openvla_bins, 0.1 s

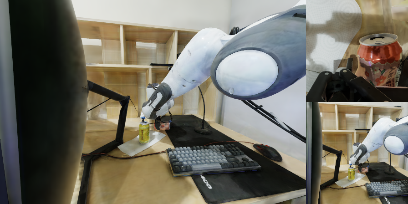R 47 178 760, 14 80 59, 14 -60 79, 80. Camera 338, 0 -99 -16

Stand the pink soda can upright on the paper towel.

128 128 128 127 129 128 116
